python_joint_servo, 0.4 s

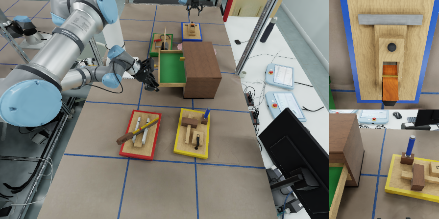R joints 19 -131 142 -47 66 71, 345 -463 270, 62 4 -79, 7 -100 0, 37. L joints -77 -108 -73 -128 -157 -132, 616 551 193, 1 -44 -90, 100 2 0, 87. Camera 415 -1131 1006, -2 57 -82, 100 5 1
right.servo_j([0.335, -2.279, 2.485, -0.822, 1.160, 1.244])
right.gripper.move(0.037)
left.servo_j([-1.338, -1.891, -1.268, -2.241, -2.744, -2.305])
left.gripper.move(0.087)

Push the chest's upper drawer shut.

right.servo_j([0.112, -1.835, 2.444, -1.299, 0.992, 1.411])
right.gripper.move(0.036)
left.servo_j([-1.338, -1.892, -1.268, -2.240, -2.744, -2.305])
left.gripper.move(0.088)
